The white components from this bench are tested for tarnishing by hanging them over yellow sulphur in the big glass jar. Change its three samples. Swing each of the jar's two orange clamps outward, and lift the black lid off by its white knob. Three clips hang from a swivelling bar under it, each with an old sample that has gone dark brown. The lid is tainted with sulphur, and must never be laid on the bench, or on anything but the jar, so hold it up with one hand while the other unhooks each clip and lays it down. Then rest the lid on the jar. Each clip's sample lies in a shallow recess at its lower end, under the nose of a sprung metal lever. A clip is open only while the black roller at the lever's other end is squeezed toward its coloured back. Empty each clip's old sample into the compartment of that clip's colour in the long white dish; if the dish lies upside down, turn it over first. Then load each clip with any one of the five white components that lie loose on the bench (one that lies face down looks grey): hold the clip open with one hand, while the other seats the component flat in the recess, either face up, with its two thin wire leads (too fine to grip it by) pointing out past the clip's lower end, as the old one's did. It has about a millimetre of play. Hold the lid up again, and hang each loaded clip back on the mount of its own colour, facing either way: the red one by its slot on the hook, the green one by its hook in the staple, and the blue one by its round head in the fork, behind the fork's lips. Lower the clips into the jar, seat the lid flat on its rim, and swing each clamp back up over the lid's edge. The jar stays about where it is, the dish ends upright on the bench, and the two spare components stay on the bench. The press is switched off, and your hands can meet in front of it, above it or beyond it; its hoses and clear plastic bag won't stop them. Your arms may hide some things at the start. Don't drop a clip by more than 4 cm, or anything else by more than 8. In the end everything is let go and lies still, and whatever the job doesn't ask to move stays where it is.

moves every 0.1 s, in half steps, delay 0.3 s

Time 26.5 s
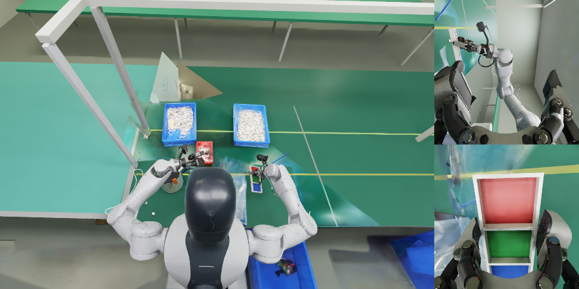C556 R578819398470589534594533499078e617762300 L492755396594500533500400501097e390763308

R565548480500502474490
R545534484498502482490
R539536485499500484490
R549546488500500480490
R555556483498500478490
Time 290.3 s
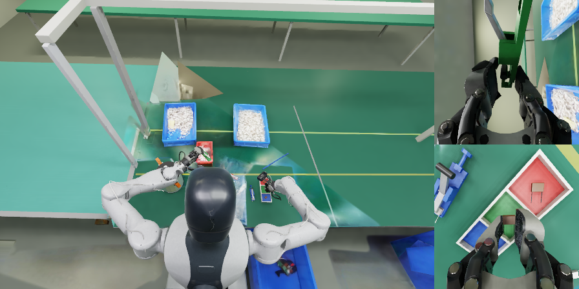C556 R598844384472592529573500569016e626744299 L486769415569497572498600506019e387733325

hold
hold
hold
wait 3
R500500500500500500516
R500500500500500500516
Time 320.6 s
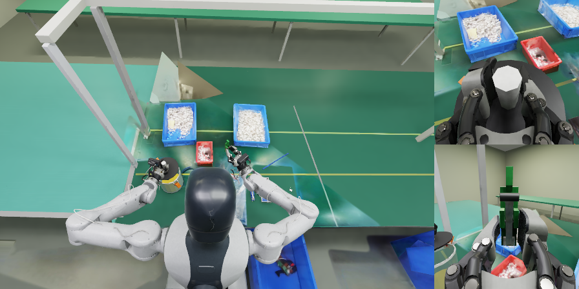C556 R523744407438459567574498567024e618749312 L429780400527524593596499473026e368724289

L500478504
L500488504
L500492502
L500492502
L500492502
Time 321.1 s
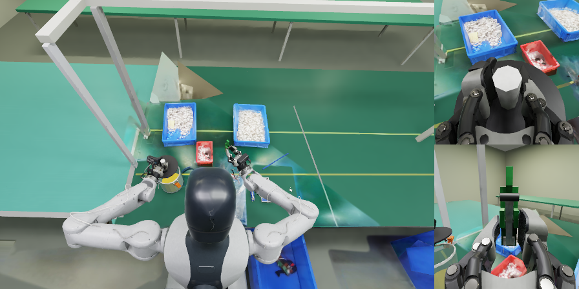C556 R523744407438459567574498567024e618749312 L429774400527523593596499473026e368722287

L500492502
L500492502
L498494502
L500496502
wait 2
L505496508e501502506
L523488528502508500490e504508522
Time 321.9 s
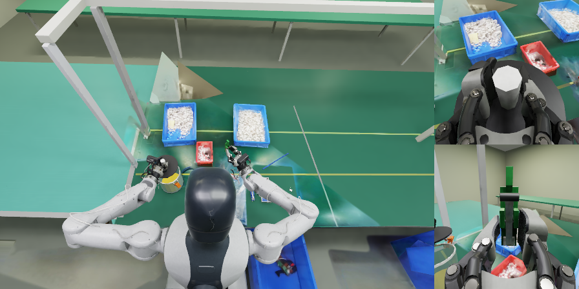C556 R523744407438459567574498567024e618749312 L429774400527523594596499473026e368723287

L547476554500516498490e508516543
L569456576502522498490e516522565
L592434592504526500490e523526582
L611414601504530500490e535526597
L627390599506534497490e547524606
L636370590506536497490e560520611
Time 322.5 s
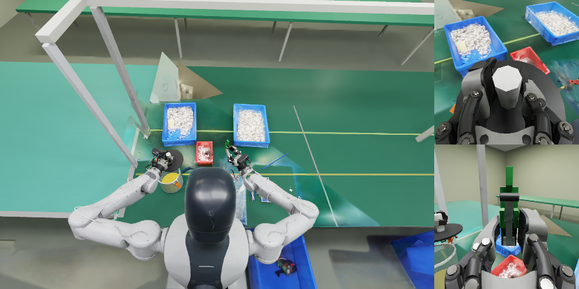C556 R523744407438459567574498567024e618749312 L440768411539523589592498461026e371726297

L641358576506536497490e574514610
L642348560506536497490e586508607
L638350538504536498490e595502598
L628358519504534498490e598496588
L617372502502532498490e599490574
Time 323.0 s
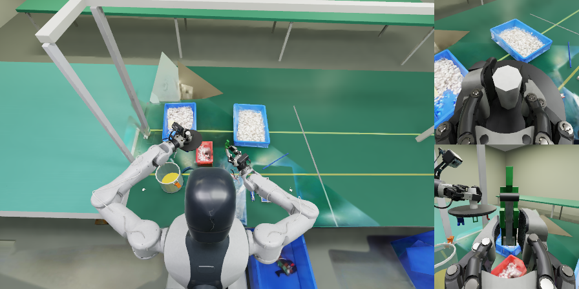C556 R523744407438459567574498567024e618749312 L474741432565522573575498434026e384730322

L601394489500530498490e594488560
L587414482500528498490e586488547
L569436482500522498490e573488534
L551456485498516498490e554490523
L529476489498510500490e533492513
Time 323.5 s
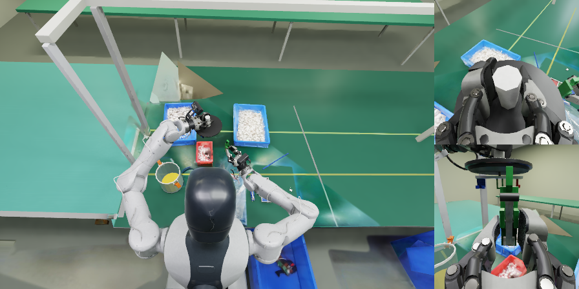C556 R523744407438459567574498567024e618749312 L503711433584522550551499414027e407729341

L512490495e514496505
L504496500
hold
hold
hold
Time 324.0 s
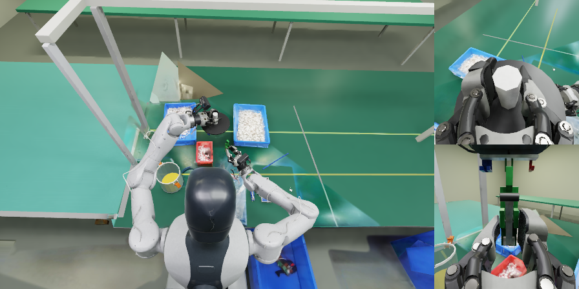C556 R523744407438459567574498567024e618749312 L512704430589522541542499409027e417728346

hold
R480492522
R462484544
R452474548
R467478531
R474484526500498500490
R476486526
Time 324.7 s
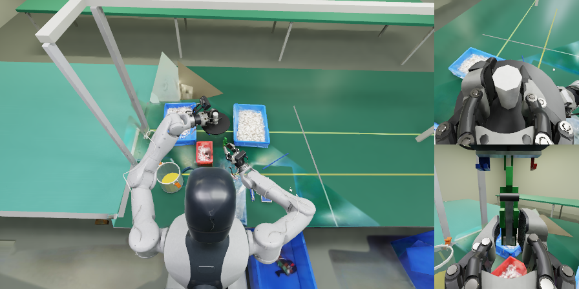C556 R519743412438460568574498567024e615750316 L512704430589522541542499409027e418727346

R476484524
R478486520
R483490518
R485490513
R487490511500498500490
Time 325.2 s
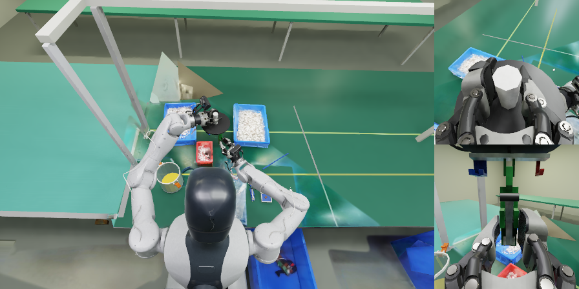C556 R513740418438460567574498567024e610750322 L512704430589522541542499409027e418727346

R489492509
R491490511e488508505
R489492511e488510505
R491496507
R494500503
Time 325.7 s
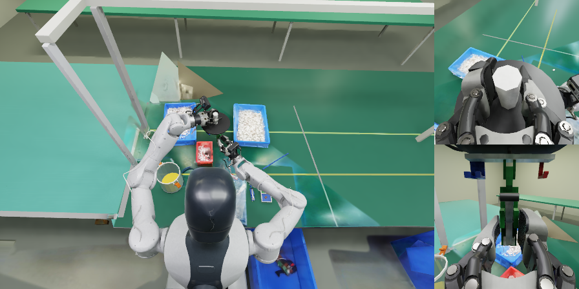C556 R511738421437460567574497568024e607750325 L512704430589522541542499409027e418727346

hold
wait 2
R494500503498500500490
R490500505496500500490
R491498507
R491496509
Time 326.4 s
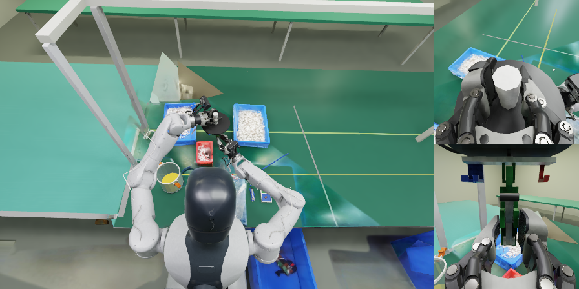C556 R509737423437460567574498568024e605751326 L512704430589522541542499409027e418727346

R491496511
R491496511
R491498509
R491498509
R494498505
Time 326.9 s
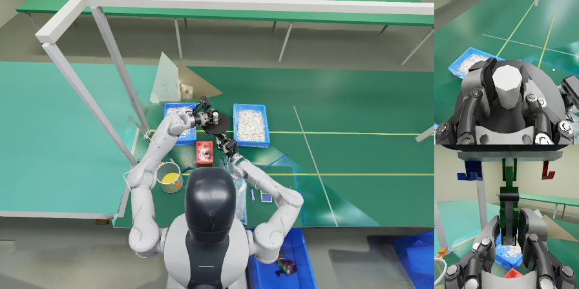C556 R507738425437461568574499568024e604752327 L512704430589522541542499409027e418727346

hold
hold
hold
R500502500
R500506500
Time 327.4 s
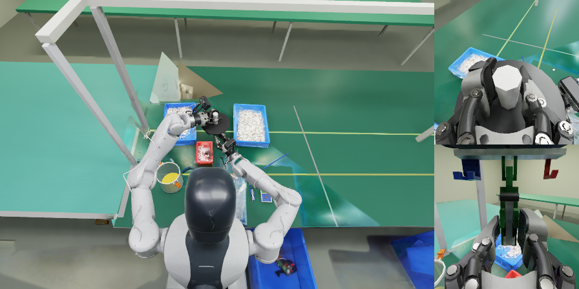C556 R506738426437461568574499568024e602752328 L512704430589522541542499409027e418727346

R500510500
R498510498
R498510498
R500506498
hold
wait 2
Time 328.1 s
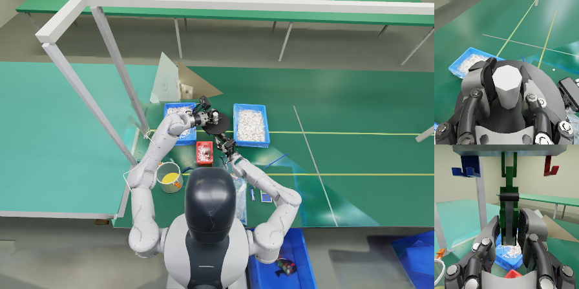C556 R506739426437461568574499568024e602752328 L512704430589522541542499409027e418727346

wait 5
R500502500
R500504500
hold
hold
hold
hold
R500502500500500500514
R500502500500500500514
R500502500500500500513
hold
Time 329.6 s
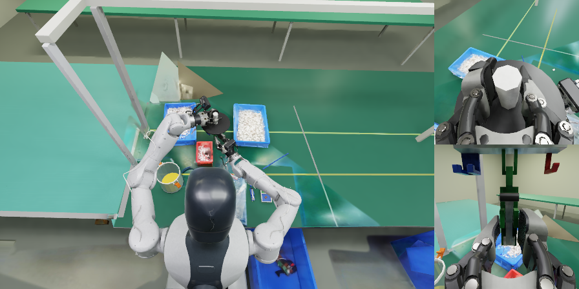C556 R506740426437461567574499568024e602753328 L512704430589522541542499409027e418727346

hold
hold
hold
hold
hold
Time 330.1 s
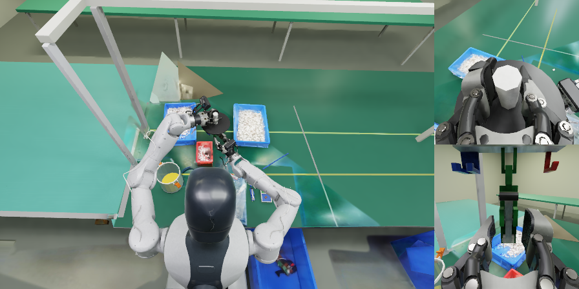C556 R506740426437461567574499568037e602753328 L512704430589522541542499409027e418727346

hold
hold
hold
hold
hold
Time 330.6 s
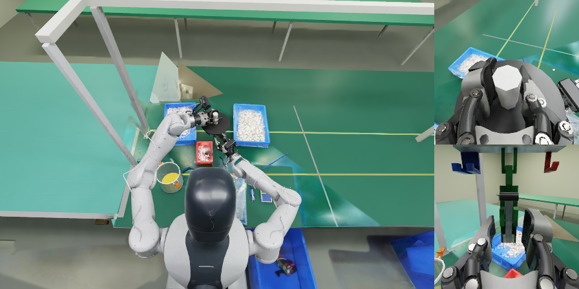C556 R506740426437461567574499568037e602753328 L512704430589522541542499409027e418727346

hold
hold
hold
hold
hold
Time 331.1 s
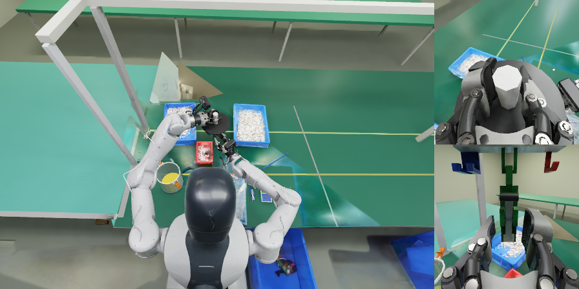C556 R506740426437461567574499568037e602753328 L512704430589522541542499409027e418727346

hold
hold
hold
R520502478
R540504456
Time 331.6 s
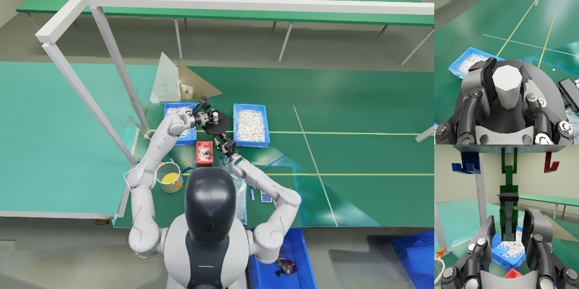C556 R506740426437461567574499568037e602753327 L512704430589522541542499409027e418727346

R556508449
R539506466
R534528477491498489500
R536550475484496479500
R539566485482496474500
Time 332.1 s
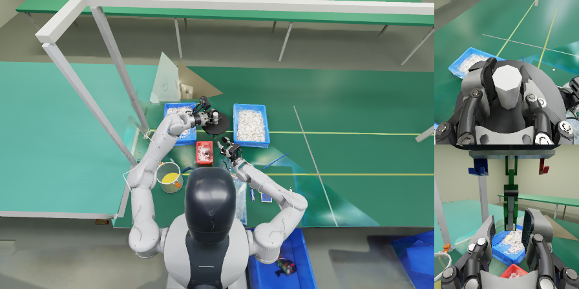C556 R513740418437461567573499568037e609752322 L512704430589522541542499409027e418727346

R530568493481496472500e527488469
R520546498486498481500e514496481
R520546498486498483500
R518562496482494476500
R518546498486498481500
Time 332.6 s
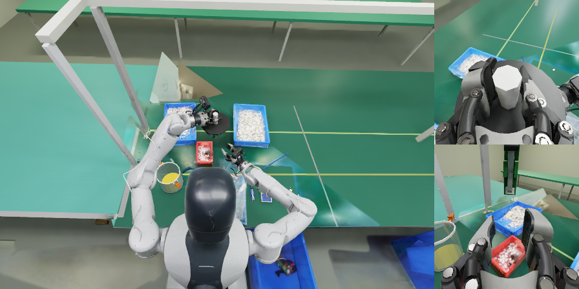C556 R518754414429482568570495572037e617748315 L512704430589522541542499409027e418727346

R520542500486498481500
R520560496482494476500
R520544500486498481500
R520544502488498481500
R520560498484496475500
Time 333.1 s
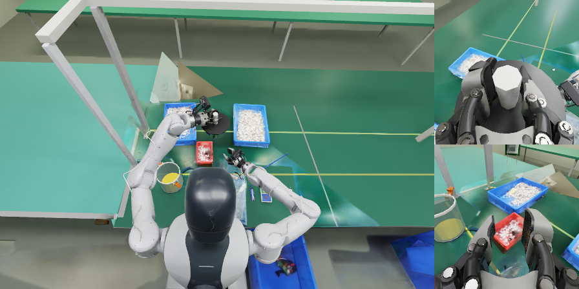C556 R521768412424505565565494576037e619746312 L512704430589522541542499409027e418727346

R518546500486498481500
R518544500486496481500e498506500
R520558498482494476500e494508505
R516546501486498483500
R512546499486496481500
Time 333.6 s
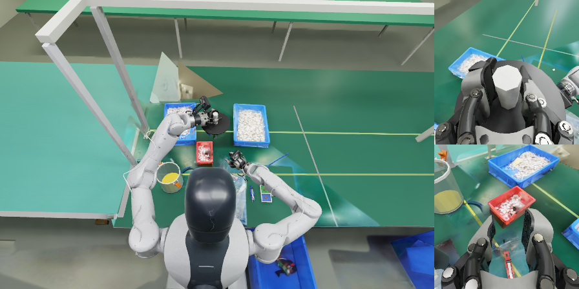C556 R525781411425527560561492579037e619744313 L512704430589522541542499409027e418727346

R516562497482494476500
R512542501488496481500
R512542499486496481500
R516558497482496476500
R512544499486498483500
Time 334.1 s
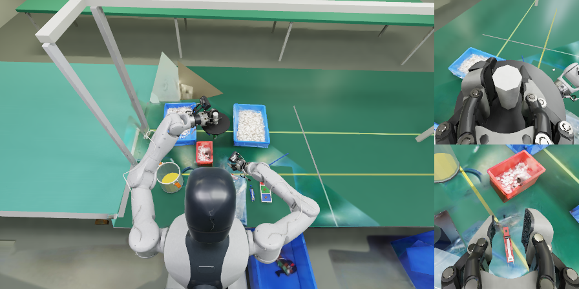C556 R529796410430550551556493583037e618745315 L512704430589522541542499409027e418727346

R510544499486496483500
R518558496482494476500
R512544499486496481500
R510542501488496483500e476514520
R516558499482494476500e466518527
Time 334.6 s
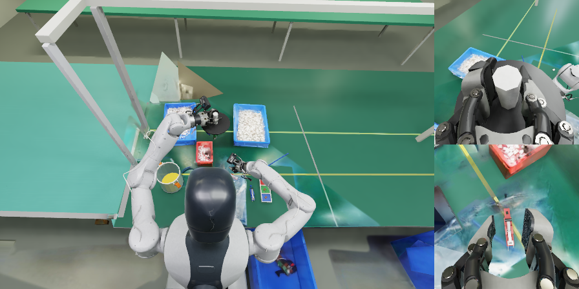C556 R533810409439568540551495586037e614745320 L512704430589522541542499409027e418727346

R510548497486496483500
R506544497486496483500
R514554495484496477500
R510546497486496481500
R502534502491496491500
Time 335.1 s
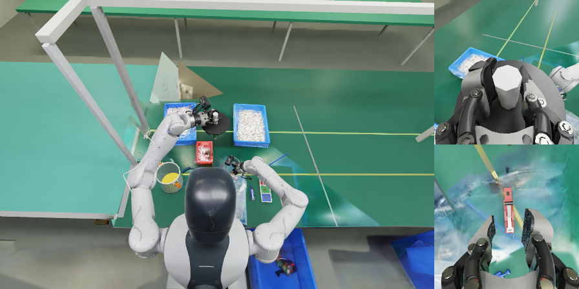C556 R536822408451582528547498588037e607748326 L512704430589522541542499409027e418727346

R504532504495498494500
R504530502
R502528498498500496500
R502522496
R500518498
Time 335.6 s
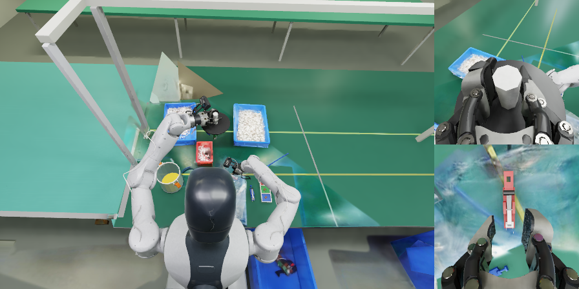C556 R538833408460590520544500590037e601749330 L512704430589522541542499409027e418727346

R502516498498500498500
R502516498
R500514500498500498500
R502514500
R500508500
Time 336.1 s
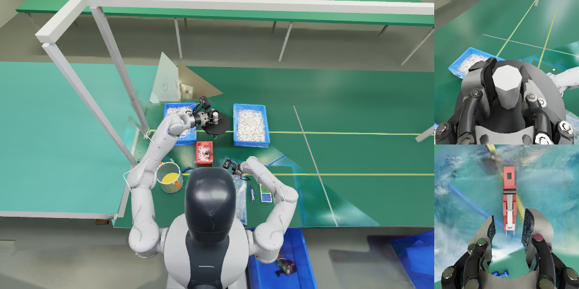C556 R539838407462591518544500590037e599751331 L512704430589522541542499409027e418727346

R500504498
hold
hold
hold
hold
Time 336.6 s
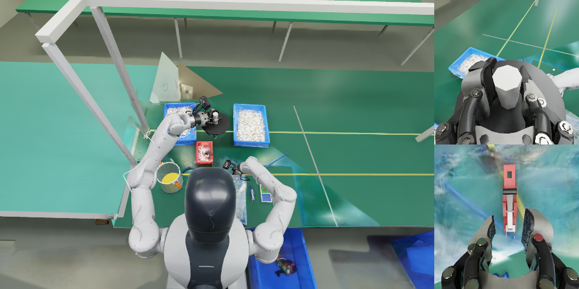C556 R539840407462591517544501590037e597752332 L512704430589522541542499409027e418727346

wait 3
R500516502
R498530502
R498534500
R496526500498500498500
R498518500
R498516500
R500516500
R498516498
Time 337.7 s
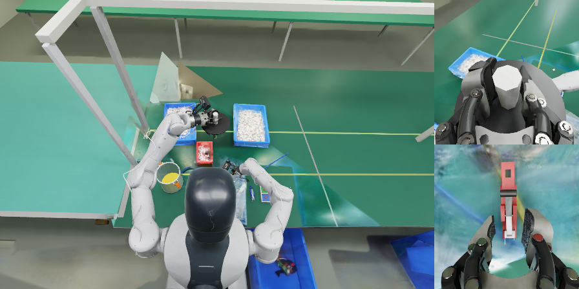C556 R539846408463591517544501590037e595754332 L512704430589522541542499409027e418727346

R498514498
R498514498
R500508500
hold
hold
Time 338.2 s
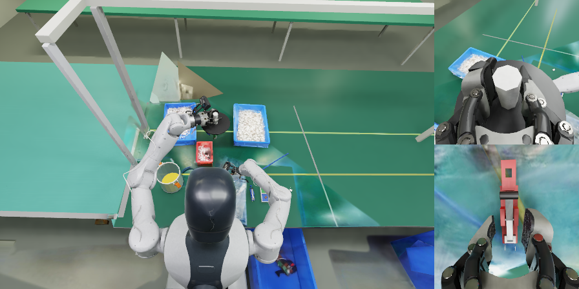C556 R539849408463591517544501590037e593756333 L512704430589522541542499409027e418727346

hold
R498500500500500500463
R498500500500500500463
R500500500500500500476
R500500500500500500477
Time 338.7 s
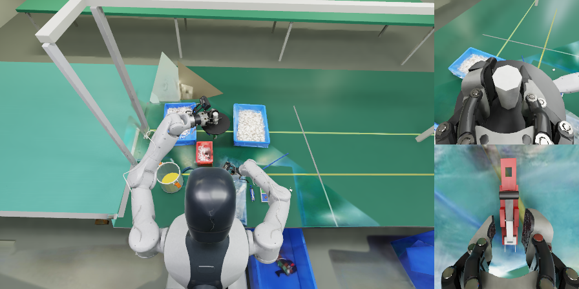C556 R539850408463591517544501590031e592756333 L512704430589522541542499409027e418727346

R500500500500500500477
R500500500500500500477
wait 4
R498452502500500502490
R498406502502500504490
R497376516513506515490
R500378518520510524490
R501386512523510528490
R501386512523512530490e562492446
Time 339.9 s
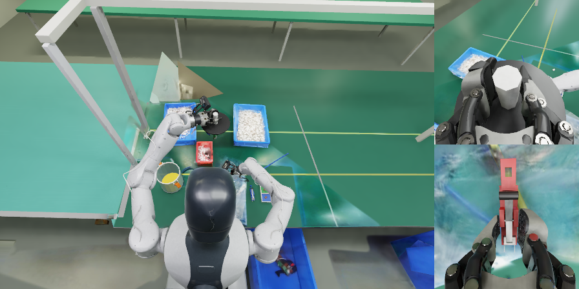C556 R537839407461590518544501590024e597753331 L512704430589522541542499409027e418727346

R499386512523512530490e551498445
R499390510523512530490
R499392508523512530490
R499392510523512530490
R499392508523510528490
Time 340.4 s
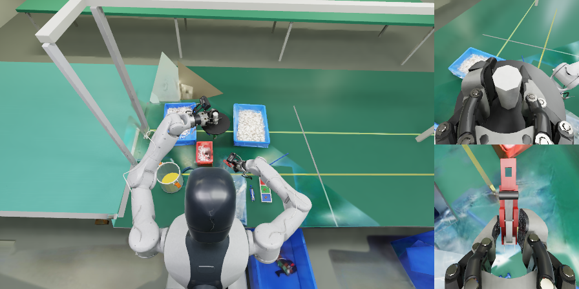C556 R535810411442572539553497585024e612748320 L512704430589522541542499409027e418727346

R499392508523510528490
R499390508523512530490
R499392508523512530490e515506469
R497394506523510528490e510510475
R495392508523510530490
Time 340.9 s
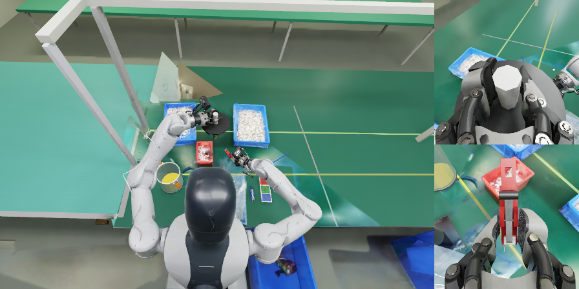C556 R533782413431545557562495579024e620746311 L512704430589522541542499409027e418727346

R495392508521510530490
R497392506521510528490
R489398513520510526490
R482406520518508524490
R472440525511504515490
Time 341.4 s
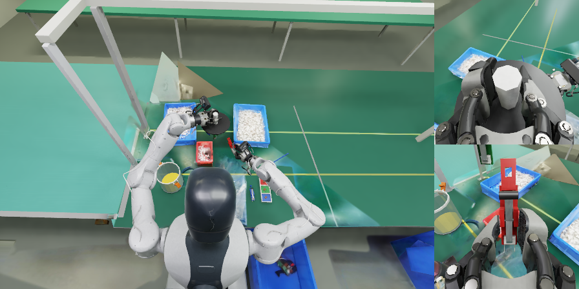C556 R532755416429513570570498571024e622747307 L512704430589522541542499409027e418727346

R470470527505500506490e473526531
R476484526e474522528
R480488520
R483492516
R487488513
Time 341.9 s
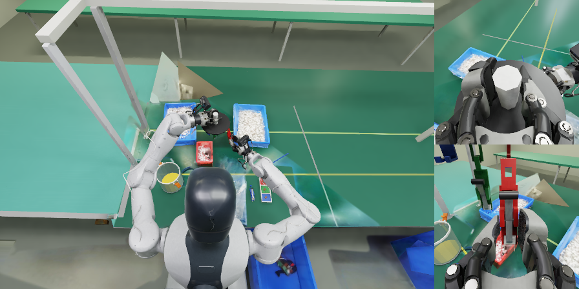C556 R527739421432496573573500568024e618749311 L512704430589522541542499409027e418727346

R491492511
R491492511
R491492511502502502490
R491492511
R493494507
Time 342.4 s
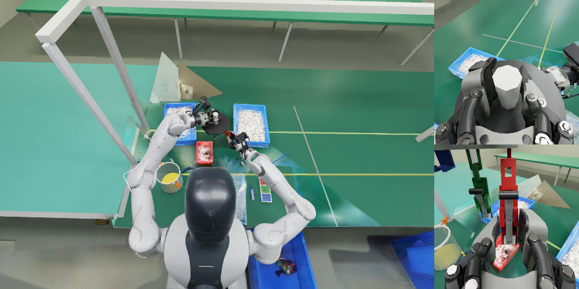C556 R524738425432496573573501568024e615751315 L512704430589522541542499409027e418727346

R496496504
R500496502
hold
R500496500
R500496500
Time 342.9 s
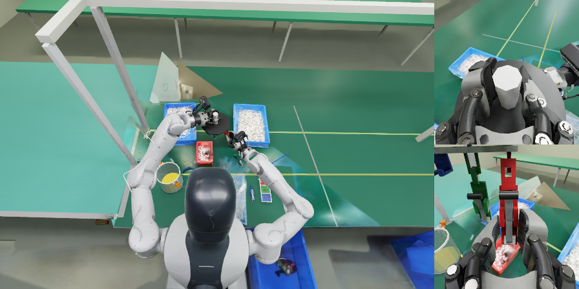C556 R523738426432495574574501568024e613752317 L512704430589522541542499409027e418727346

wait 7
R498498504
R495498508500498500490
R493500509
R493502509
R493502507
R491504507
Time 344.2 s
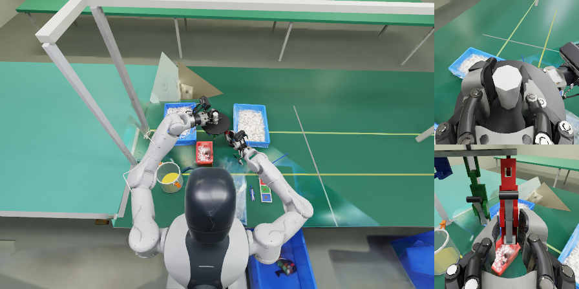C556 R522737427432495573573500568024e612752318 L512704430589522541542499409027e418727346

R491506507
R493506507
R493506507
R493506507
R491504507
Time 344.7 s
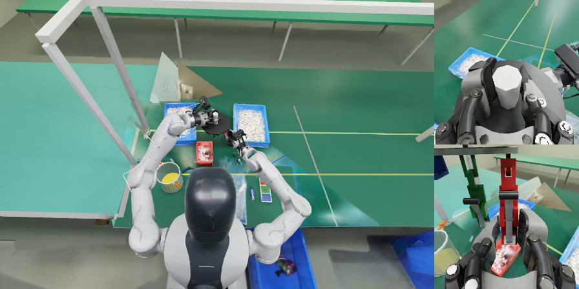C556 R520738429432495573573501568024e611752320 L512704430589522541542499409027e418727346

R491502507
R494500505
hold
hold
hold
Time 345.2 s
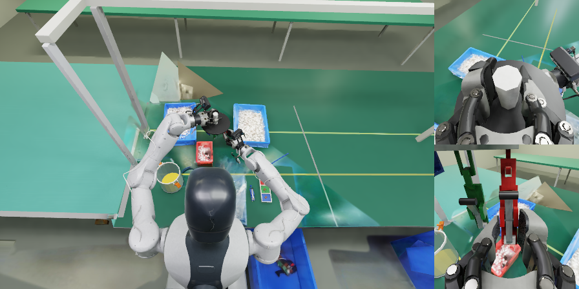C556 R519739431432495573573501568024e609753321 L512704430589522541542499409027e418727346

hold
R496500502507500507490
R494502505511500513490
R493510507511500513490
R491510507513500513490
R491510507513498513490
R491510507511498513490
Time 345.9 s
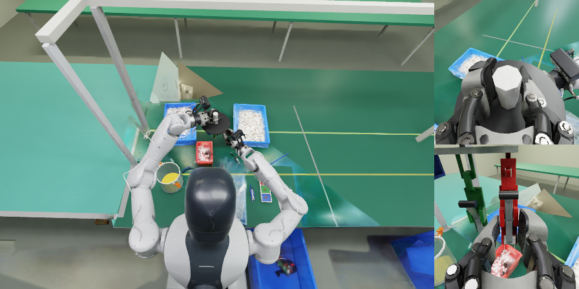C556 R518738431433487573573500568024e607755321 L512703430589521541542499409027e418727346

R493510507511500513490
R493510507511500513490
R493512507511500513490
R493512507511500513490
R494510505507500507490
